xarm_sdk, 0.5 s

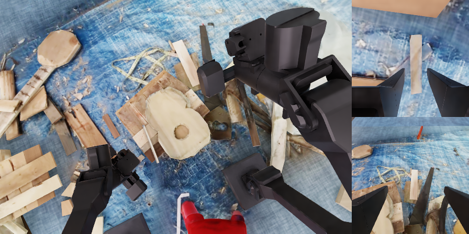R 349 -231 326, 76 2 -66, 1 -100 -2, 86. L 227 130 21, 7 -24 -97, -95 -31 1, 35. Camera 203 -36 719, 16 -9 -98, -45 -90 0
right.set_servo_cartesian([349.0, -231.0, 326.1, -178.4, -49.0, -0.9])
right.set_gripper_position(850)
left.set_servo_cartesian([226.8, 130.3, 20.6, 179.4, -14.2, -71.8])
left.set_gripper_position(343)

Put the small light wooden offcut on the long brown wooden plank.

right.set_servo_cartesian([349.0, -231.0, 326.3, -178.4, -49.1, -0.9])
left.set_servo_cartesian([226.0, 130.4, 11.3, 179.3, -14.2, -71.8])
left.set_gripper_position(342)
